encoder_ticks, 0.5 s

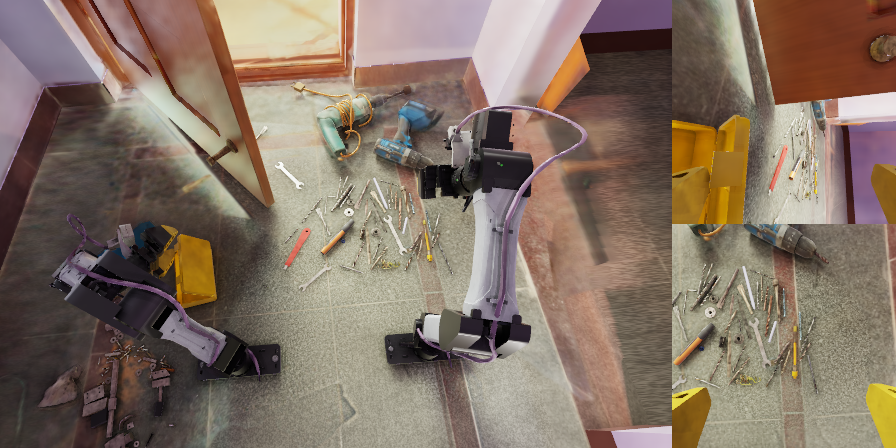R joints -13 76 97 -82 -6 -10, 277 -274 317, 49 0 -87, -2 -100 -1, 94. L joints 59 104 66 -73 69 36, 268 376 154, 73 -59 -33, 11 -38 92, 94. Camera -142 -7 964, 47 -3 -88, -8 -100 -1
1904,2916,3157,1111,1978,1933,94,2718,3227,2795,1215,2836,2452,94

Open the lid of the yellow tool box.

1904,2916,3157,1111,1978,1933,94,2646,3066,2718,1393,2803,2230,94
